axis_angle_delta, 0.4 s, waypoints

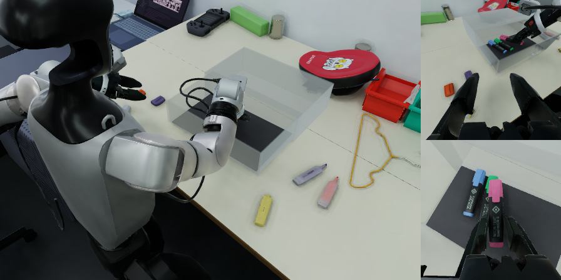R 394 12 49, 51 34 -79, 50 -86 -4, 24. L 244 210 119, 79 -41 -46, -45 -89 1, 52. Camera -181 -432 667, 53 48 -70, 68 -74 0

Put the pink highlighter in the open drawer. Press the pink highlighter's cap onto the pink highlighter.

right position: 1.6 0.2 -2.4; rotation: -0.16 -0.02 -0.99 12.5; gripper: 1.0
left position: -0.6 3.7 -0.6; rotation: -0.03 -0.13 0.99 19.4; gripper: 5.1
